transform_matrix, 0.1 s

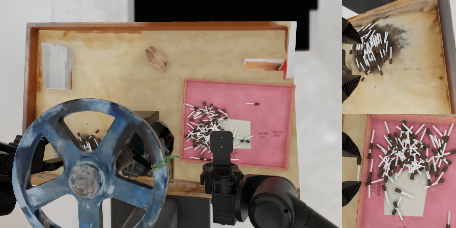R 292 -249 59, 5 1 -100, 4 -100 -1, 39. L 342 181 94, -5 -25 -97, 98 -19 0, 52. Camera 456 -206 874, -2 11 -99, 0 -99 -11
right matrix: 0.998 0.036 0.050 0.292 0.036 -0.999 0.008 -0.249 0.050 -0.006 -0.999 0.059; gripper: 0.039
left matrix: 0.182 0.982 -0.049 0.342 0.949 -0.188 -0.255 0.181 -0.259 -0.001 -0.966 0.094; gripper: 0.052

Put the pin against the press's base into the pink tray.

right matrix: 1.000 -0.016 0.025 0.307 -0.015 -1.000 -0.002 -0.303 0.025 0.001 -1.000 0.057; gripper: 0.033
left matrix: 0.181 0.982 -0.050 0.342 0.948 -0.188 -0.255 0.181 -0.260 -0.001 -0.966 0.094
